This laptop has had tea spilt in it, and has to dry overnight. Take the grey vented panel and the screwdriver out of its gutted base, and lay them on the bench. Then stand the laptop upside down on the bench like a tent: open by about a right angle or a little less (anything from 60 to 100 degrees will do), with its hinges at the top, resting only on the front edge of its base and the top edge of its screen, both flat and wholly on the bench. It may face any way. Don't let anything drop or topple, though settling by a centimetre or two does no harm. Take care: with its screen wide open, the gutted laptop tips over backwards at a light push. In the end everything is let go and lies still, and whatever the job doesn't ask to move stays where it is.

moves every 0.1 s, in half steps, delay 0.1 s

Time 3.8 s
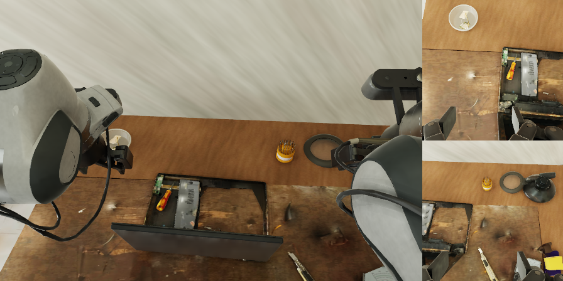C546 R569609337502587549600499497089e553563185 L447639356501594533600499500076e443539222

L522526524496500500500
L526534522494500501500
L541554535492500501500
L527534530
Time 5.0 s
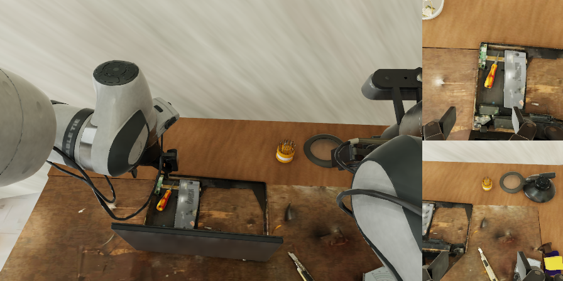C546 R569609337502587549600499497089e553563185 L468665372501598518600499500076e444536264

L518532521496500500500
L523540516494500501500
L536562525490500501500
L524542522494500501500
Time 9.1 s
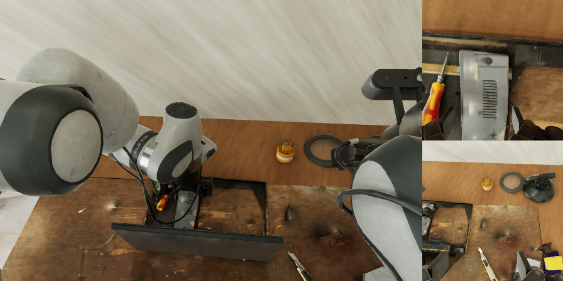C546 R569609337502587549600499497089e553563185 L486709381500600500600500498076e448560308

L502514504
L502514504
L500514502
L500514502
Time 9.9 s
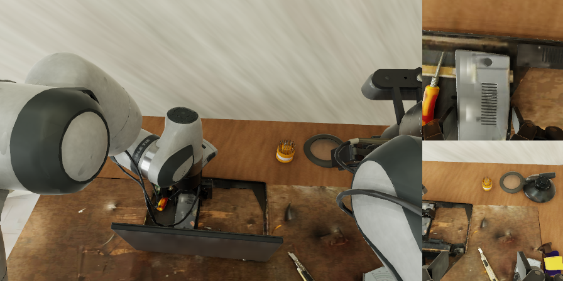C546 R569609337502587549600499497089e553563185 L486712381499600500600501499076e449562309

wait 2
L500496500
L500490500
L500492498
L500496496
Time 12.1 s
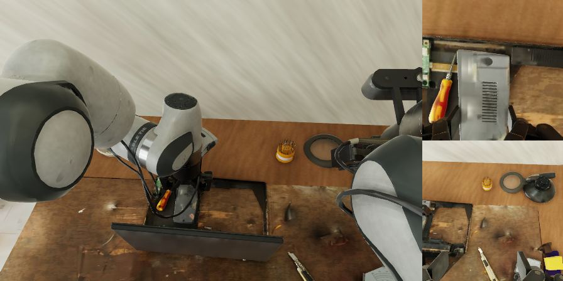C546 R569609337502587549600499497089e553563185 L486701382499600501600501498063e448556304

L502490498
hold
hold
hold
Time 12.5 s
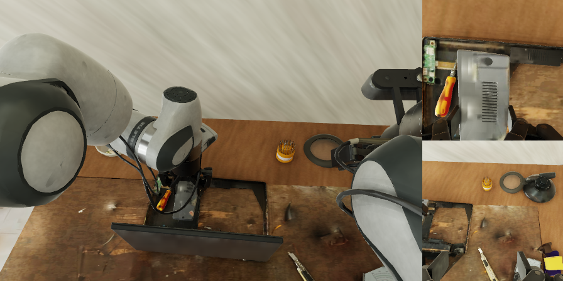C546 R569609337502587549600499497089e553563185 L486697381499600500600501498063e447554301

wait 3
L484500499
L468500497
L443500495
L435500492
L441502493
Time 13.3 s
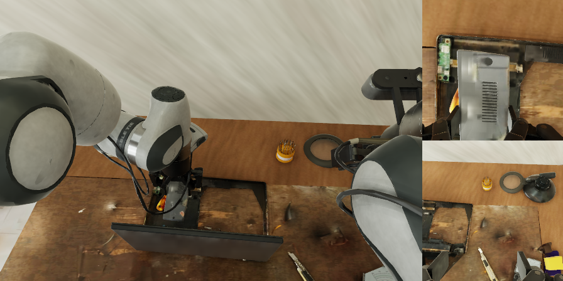C546 R569609337502587549600499497089e553563185 L478697381499600500600501498063e445553300

L441502493
L439502493
L429500492
L459500496
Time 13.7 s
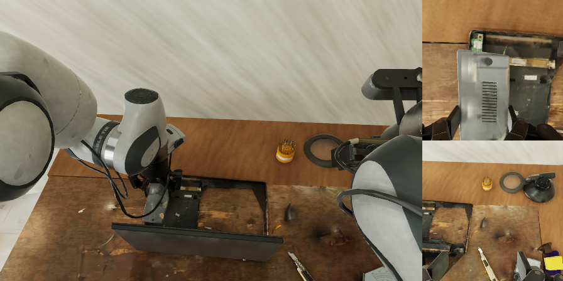C546 R569609337502587549600499497089e553563185 L464697379499600500600501499063e440551298

L463502495
L451502494
L423502493
L423500493
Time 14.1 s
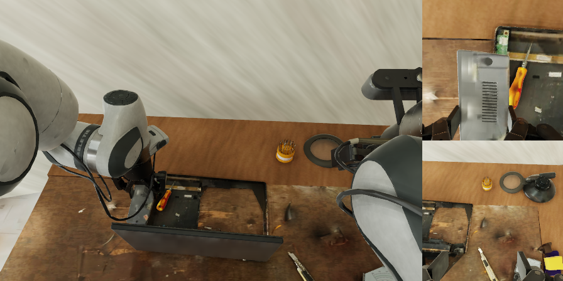C546 R569609337502587549600499497089e553563185 L456697378499600500600501498063e438550297

L437502491
L437502493
L459500496
L459500496
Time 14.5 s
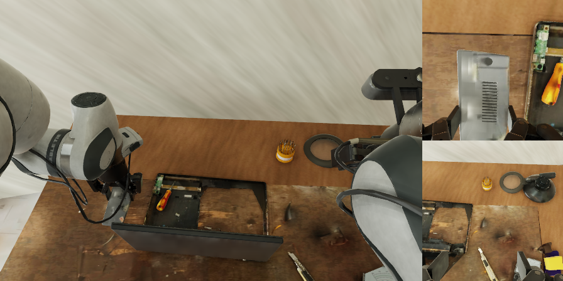C546 R569609337502587549600499497089e553563185 L439698377499600500600501499063e432549295

L451500494
L425502493
L453502496
L468512497
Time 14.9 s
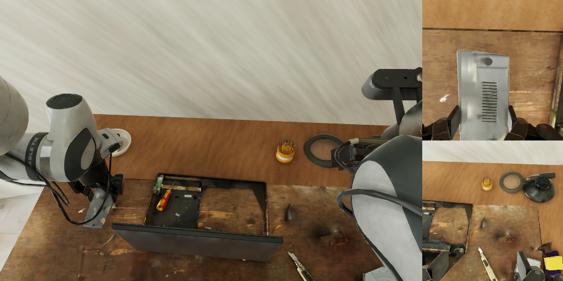C546 R569609337502587549600499497089e553563185 L427698376499600500600501499063e429549294

L464520497
L446524497
L466530499
L492530503
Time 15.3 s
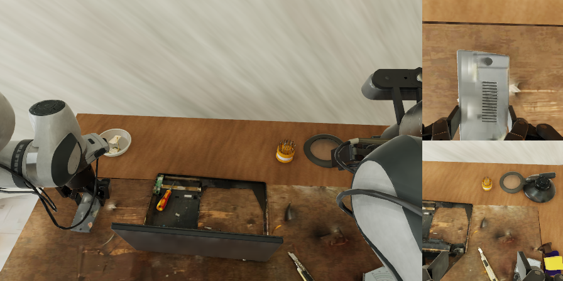C546 R569609337502587549600499497089e553563185 L419701374500600500600500499063e426550295

L496532502
L490524503
L492514503
L498512504
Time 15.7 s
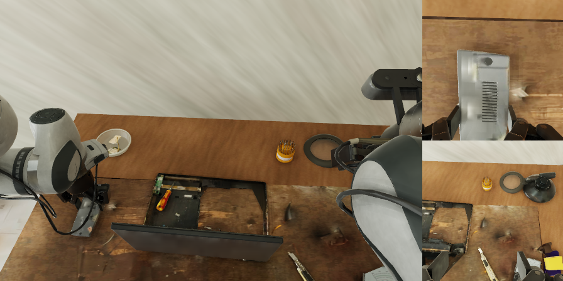C546 R569609337502587549600499497089e553563185 L418706374500600500600500499063e424553299

L498516502
L498518502
L498518502
L498516504
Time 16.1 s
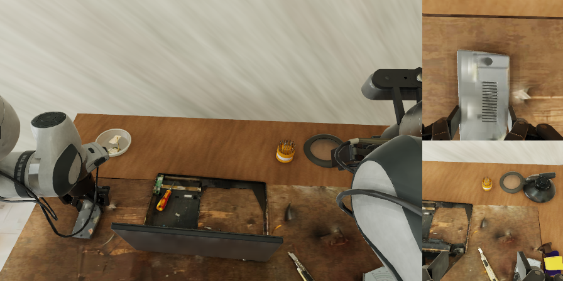C546 R569609337502587549600499497089e553563185 L417709374500600500600500498063e424554300

L498510504
L498506502500500502514
L498500502500500502513
L500500500500500502513
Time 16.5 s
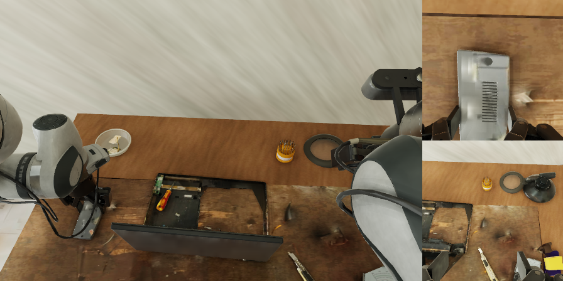C546 R569609337502587549600499497089e553563185 L417711375500600500600500498066e424555301

L500500500500500502507
hold
hold
hold
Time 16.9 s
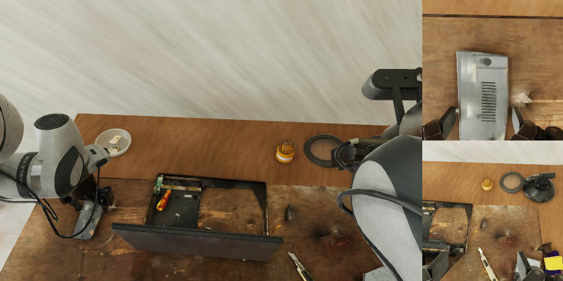C546 R569609337502587549600499497089e553563185 L418711375499600500600501498076e424555301

hold
hold
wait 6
L500484500500502500500
L500468500500504498500
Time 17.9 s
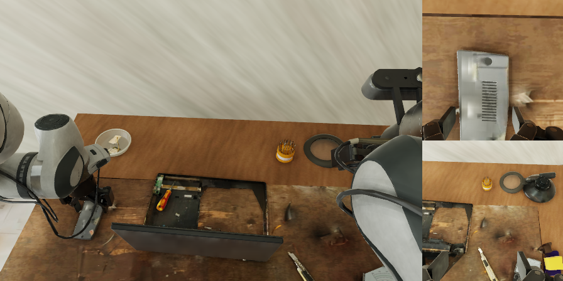C546 R569609337502587549600499497089e553563185 L417710375499600500600501498076e425555301

L510434499498510498500
L518412500498514498500
L544436502500512498462
L564474502500510498462
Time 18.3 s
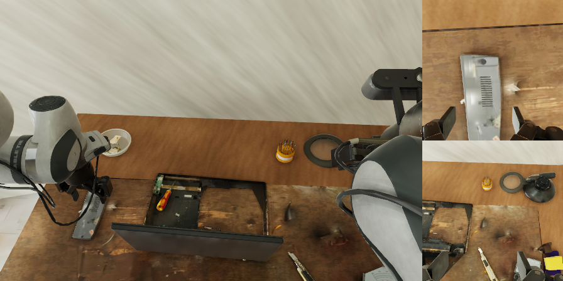C546 R569609337502587549600499497089e553563185 L420696376499600500600501490075e427549294

L575502503498510498464
L541498506500506500473
L537496507500506500483
L549504506500508500492
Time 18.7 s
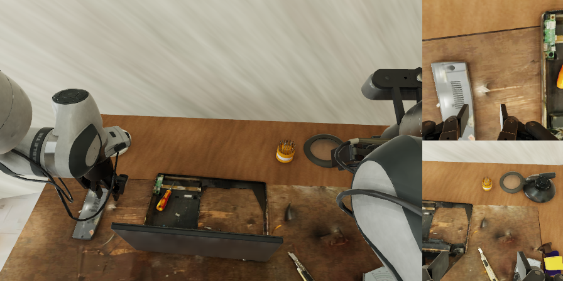C546 R569609337502587549600499497089e553563185 L432695376499600500599501485045e431547292

L577506507498510498500
L549504508
L537502509500504500500
L549504508500508500500
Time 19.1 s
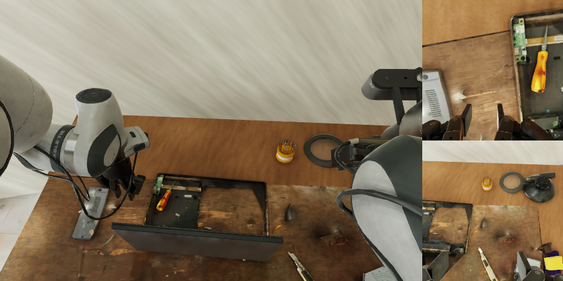C546 R569609337502587549600499497089e553563185 L443695377500600500598500479037e434548293

L577506509500510500500
L549504508
L531504507498504500500
L531504505
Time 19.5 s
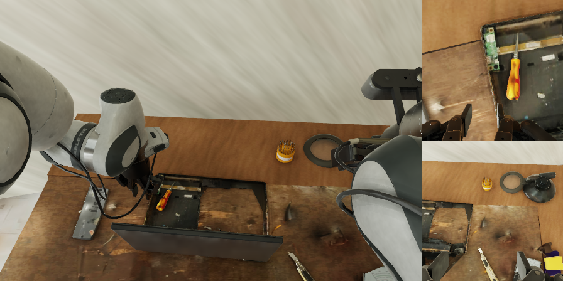C546 R569609337502587549600499497089e553563185 L455696379499600500596501474037e437549295

L545504506500506498500
L537502505
L521502506500502500500
L517502507
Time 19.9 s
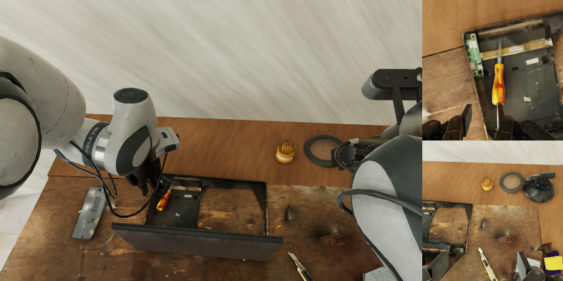C546 R569609337502587549600499497089e553563185 L462696379500600500596500471037e439550296

L516504505498502500500
L514502503
L514502503500502500500
L516502503500504500500
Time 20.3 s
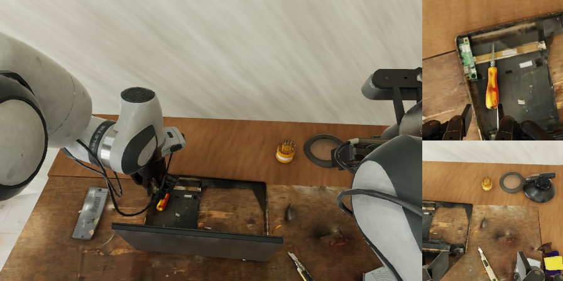C546 R569609337502587549600499497089e553563185 L465696380500600500595500469037e440550297

L516502503
L510502505
L504502504
hold
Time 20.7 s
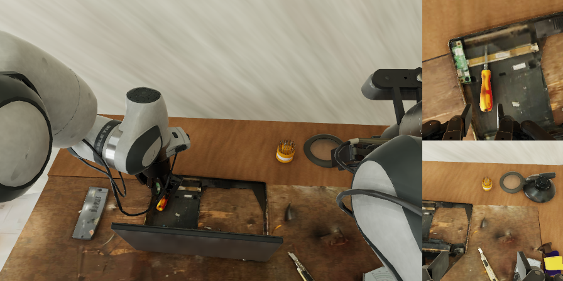C546 R569609337502587549600499497089e553563185 L468696380500600500595500468037e441551298

hold
hold
L503514508
L507526513500498498500
L507536515
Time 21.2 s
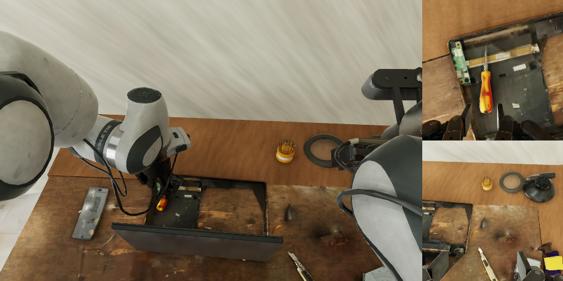C546 R569609337502587549600499497089e553563185 L468698381500600500595500468037e441552299

L505536514500498500500
L503532508
L502530504
L500528502
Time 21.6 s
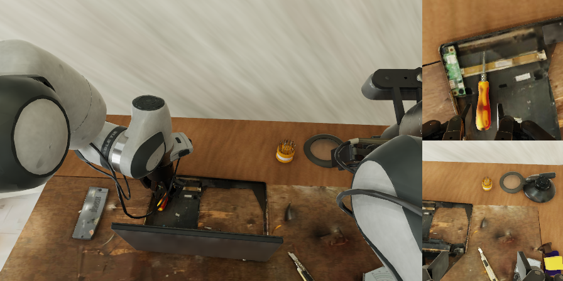C546 R569609337502587549600499497089e553563185 L469705383500600499595500469037e441557305

L498524502
L500512504500500500463
L502502502500500500463
L500498502502500500465
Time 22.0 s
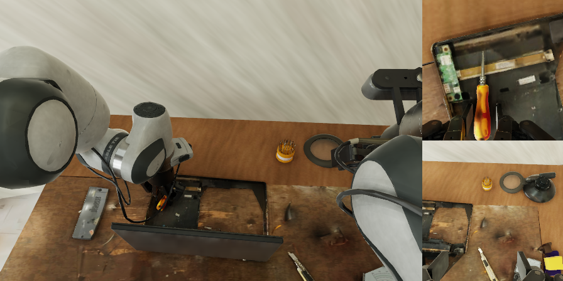C546 R569609337502587549600499497089e553563185 L469709383500600499595500469030e441559307

L500498498500500500475
L500500498500500500480
L500498498500500500480
L500498498500500500480
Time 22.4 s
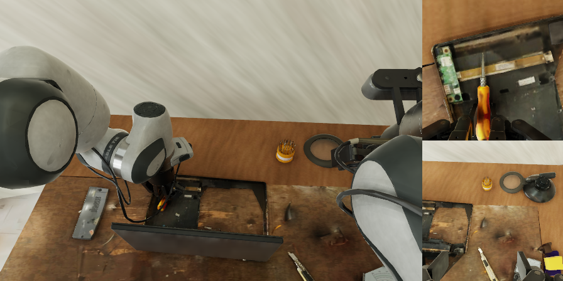C546 R569609337502587549600499497089e553563185 L469709383500600499595500469020e441559307

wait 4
L500486500
L500474500
L500450498
L500436498
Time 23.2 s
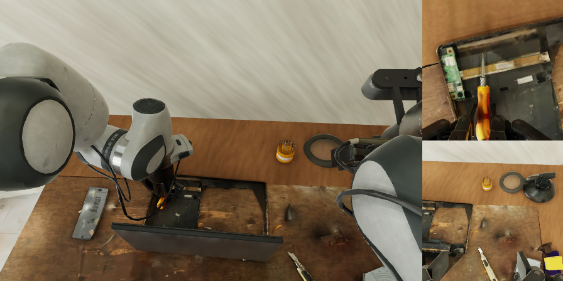C546 R569609337502587549600499497089e553563185 L469705383500600500595500470020e441557305

L498446498
L500464498
L502490498
hold
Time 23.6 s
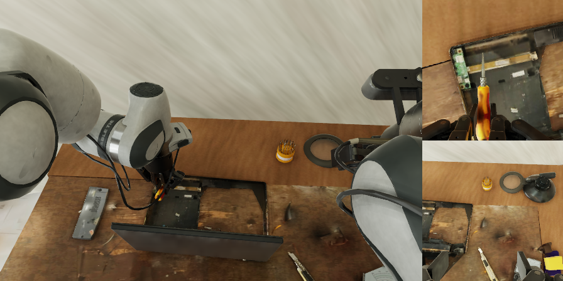C546 R569609337502587549600499497089e553563185 L469695383500600500595500470020e441552299

hold
hold
hold
hold
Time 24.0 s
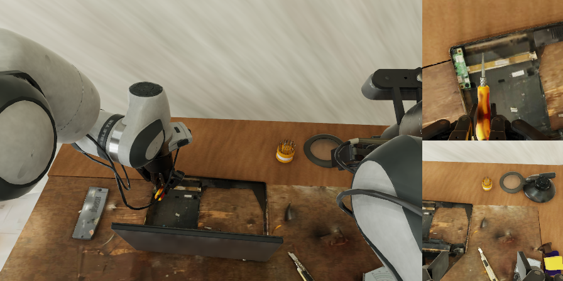C546 R569609337502587549600499497089e553563185 L469695383500600500595500469020e441552299

L486500497500502500490
L472502496500506500490
L447502493500512500490
L435500492502516500490
L449500494502512500490
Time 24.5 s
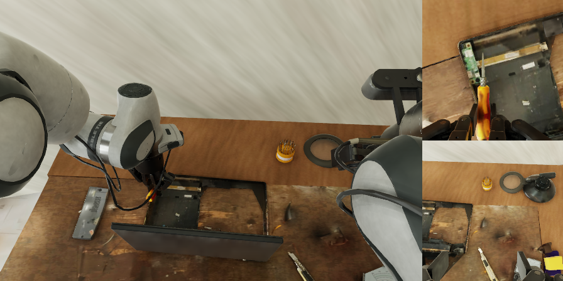C546 R569609337502587549600499497089e553563185 L463696382500600499594500465020e439551298

L451500494500512500490
L447502493500516500490
L433502492500514500490
L437514491502514500490
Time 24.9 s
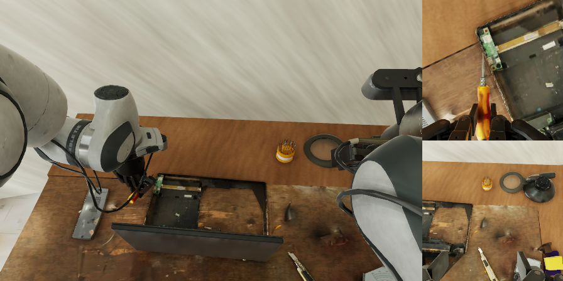C546 R569609337502587549600499497089e553563185 L449696380500600499589500454020e434550297

L455524494500514500490
L468526497500510500490
L480528502
L490526505
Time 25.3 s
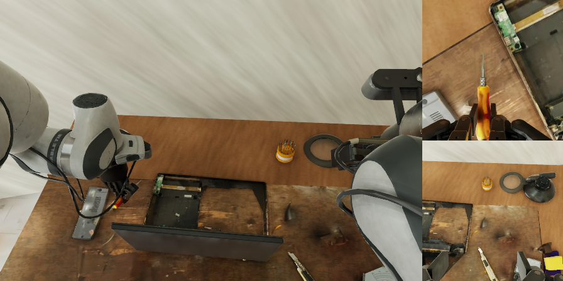C546 R569609337502587549600499497089e553563185 L440700379500600499585499447020e430551298

L496528504
L492524505
L494514503
L498512502
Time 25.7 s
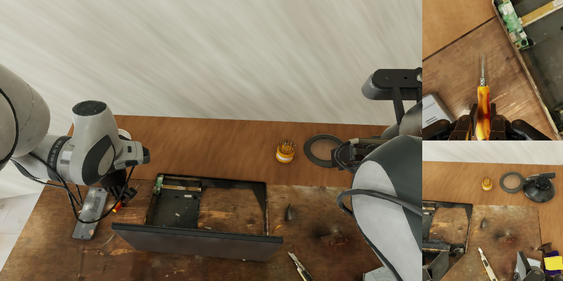C546 R569609337502587549600499497089e553563185 L439705379501600499584499446020e429553300

L500514504
L500518504
L498518504
L498512504
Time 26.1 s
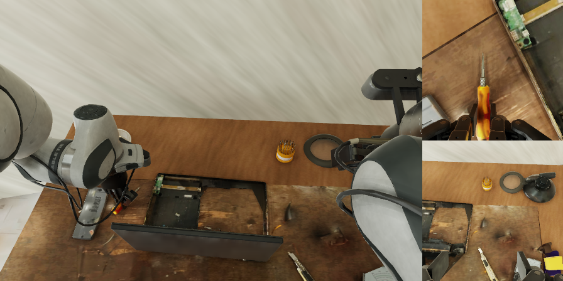C546 R569609337502587549600499497089e553563185 L439708379501600499584499446020e429555302

L498506504502500502526
L498502504502500502526
L498502502500500500526
L500502500500500500518
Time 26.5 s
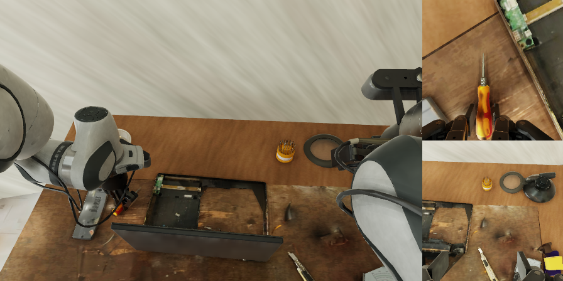C546 R569609337502587549600499497089e553563185 L438709379500600499584499446033e429556303

L500502500500500500509
hold
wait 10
R497510510502494502500 L500482502
R494522521506488503500 L500464500
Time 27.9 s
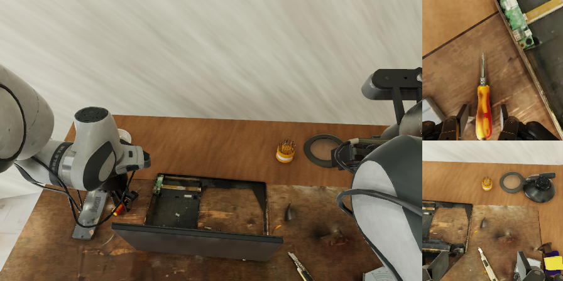C546 R569609337502587549600499497089e553563185 L438709379500600499584499446046e429556303

R489540539511480507500 L501448494504506496500
R486548549515476507500 L503448486505510490500
R489536539510482505500 L499468484505508490500
R489536537510482505500 L501476486509512485500
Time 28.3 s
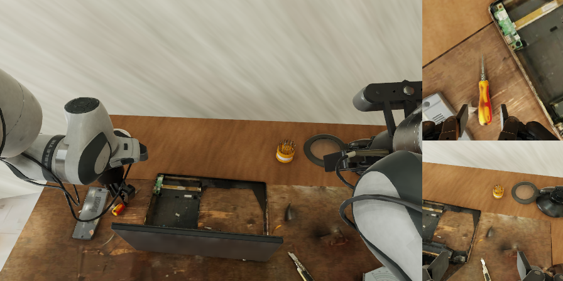C546 R567617345492583555599502512089e561559189 L438700379504600502582498443046e428550296

R487538539512478505500 L509476485512516481500
R486548543513480509500 L504474482510514481500
R486548541513480507500 L500476482511516483500
R488548541515476507500 L511478487514518481500
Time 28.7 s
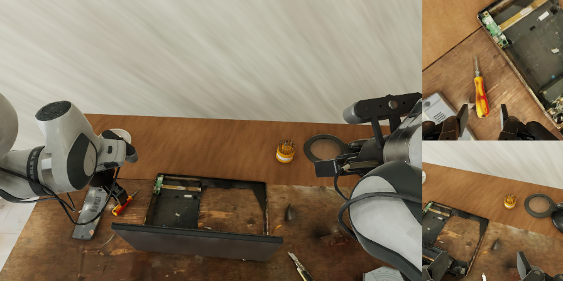C546 R564625352481578559596504526089e572554197 L439695376516598509575494434046e424547290

R489542531511480507500 L505484486513514483500
R487546531513478509460 L500486478512516481500
R487550529515472507460 L506482479514520477500
R490542521511480507462 L500488480511512483500
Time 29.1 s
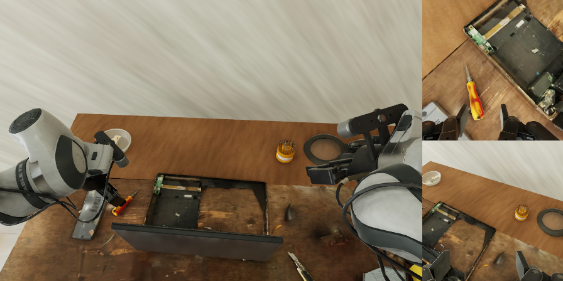C546 R561635359467571562590505543082e586553208 L440692374530594515565491424046e417546285

R490540519511482507472 L500490476511514483500
R493548515517474507482 L512486475516522478500
R487568511519466512491 L498486460520524472500
R485560509519466512500 L492492455518524472500
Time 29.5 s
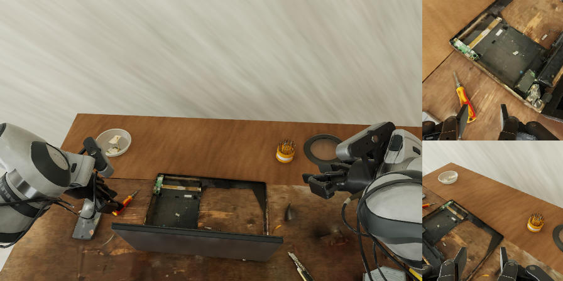C546 R558646362452563561581504559048e604560217 L440690369546587519553491415046e407547278

R493556495519470508500 L504492453518524472500
R493558485519470508500 L502494454518522474500
R490556475519468510500 L498498450518522474500
R492556473517468509500 L498498452518524474500
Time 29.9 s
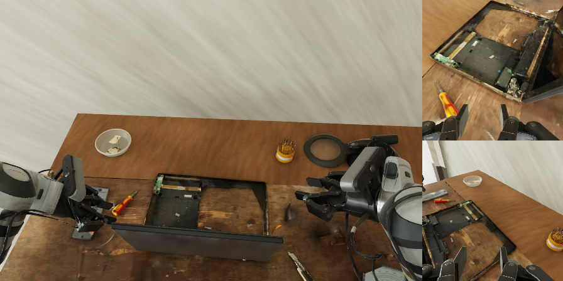C546 R556658359435551555564500577048e620578220 L440689359565573520536494407046e390554267

R495556464515470507500 L500500460516522477500
R492556459515472507500 L501502466516520478500
R495538470511480507500 L502500478511516485500
R498538472511484507500 L502502482511514485500
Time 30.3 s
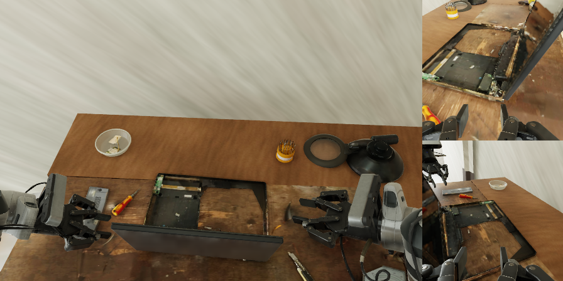C546 R554669352421542545547494588048e626593217 L440689351579559517521501402046e378562260

R493548462512480503500 L506502481513516483500
R493550461510480505500 L506504481510514481500
R491548467511478507500 L505508486512516481500
R487550469512476505500 L509506489513518483500
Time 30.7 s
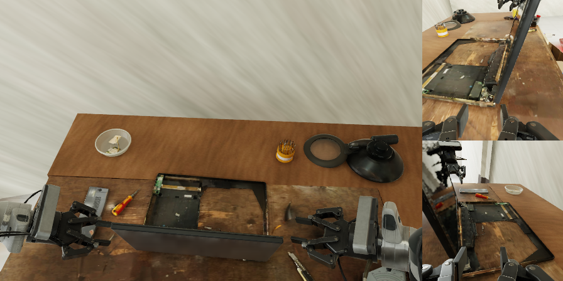C546 R552678344414535537535488593048e627602215 L441690347587548512510507401046e372570258

R488550473510480505500 L509508491511516485500
R486538479510484505500 L509508493511514487500
R486530481508484505500 L508504495511512487500
R489526485506486503500 L508506497509510487500
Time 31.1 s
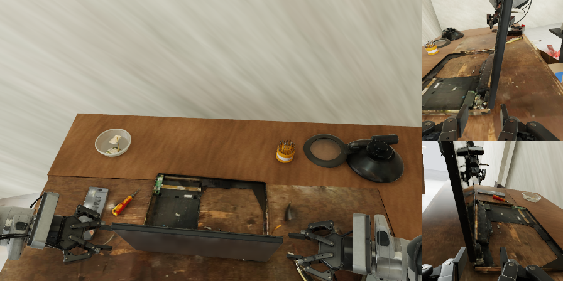C546 R549686339409530528523481596048e629609217 L443692345592539506501513401046e367578259

R491524491506488501500 L506506499507510489500
R491518493504490502500 L506502499505508493500
R495510494502494502500 L502500500502504496500e490522495
R496510496502496502500 L504500498504504496500e487528491
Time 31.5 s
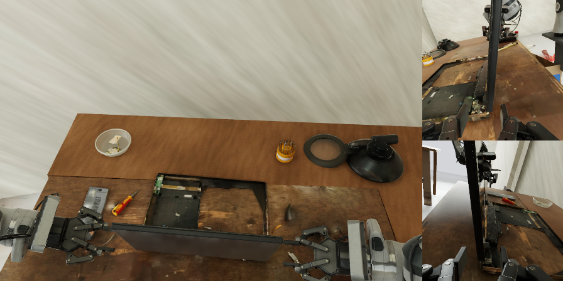C546 R547691336406527521515478596048e630614220 L445693345595532502496519402046e364585261

R493510495504496502500 L506502499505506492500
R492514495504494502500 L506502501505506492500
R494514497502494502500e508500521 L506504501505508493500
R494512497502494500500e508492523 L506502499505506493500e490532499
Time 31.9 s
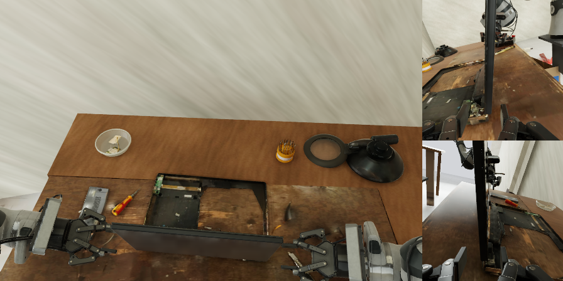C546 R546693335405525518512475596048e631616221 L447694344596527499493522403046e361592260

R498506498 L502500500504504496500e491526493
hold
L498494500
L498494500
